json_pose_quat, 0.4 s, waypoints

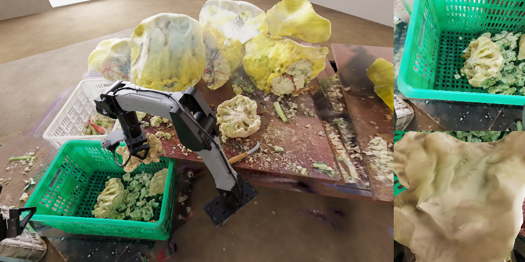R 317 -24 463, -11 4 -99, 99 -10 -11, 84. L 286 352 504, 56 -35 -75, -52 -85 1, 98. Camera -111 7 1042, 52 -35 -78, -55 -83 1
{"right": {"position": [0.317, -0.024, 0.463], "rotation": [0.052, -0.741, -0.669, 0.025], "gripper": 0.084}, "left": {"position": [0.286, 0.352, 0.504], "rotation": [0.099, 0.901, -0.252, 0.339], "gripper": 0.098}}

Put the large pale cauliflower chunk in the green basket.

{"right": {"position": [0.307, 0.068, 0.409], "rotation": [0.062, -0.762, -0.642, 0.057], "gripper": 0.044}}
